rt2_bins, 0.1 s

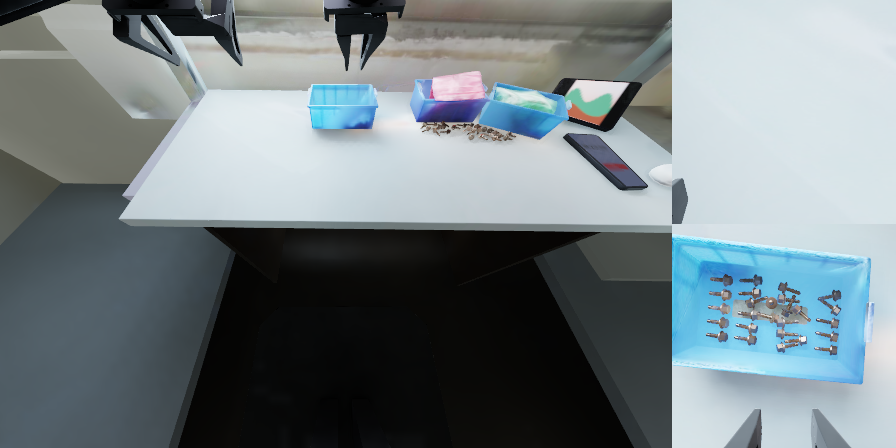R 624 -9 133, 33 2 -94, 9 -100 1, 23. L 596 228 150, 47 1 -88, 0 -100 -1, 99. Base. Camera 218 24 273, 50 0 -87, 0 -100 0

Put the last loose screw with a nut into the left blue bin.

0 127 128 129 128 128 129 195 128 128 128 128 128 128 3 128 128 128
